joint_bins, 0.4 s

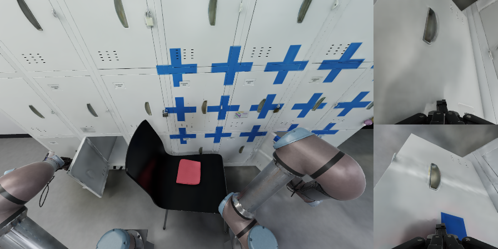R joints 32 -61 128 -196 -75 -18, 492 -701 51, 55 -38 -75, 56 83 -1, 0. L joints 142 -45 86 -122 -147 99, 480 775 63, 62 -59 -53, 67 74 -5, 0. Camera -51 -15 982, 68 1 -73, -1 -100 -2

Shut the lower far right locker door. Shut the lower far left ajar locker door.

125 133 120 130 134 123 1 124 120 154 83 128 99 0
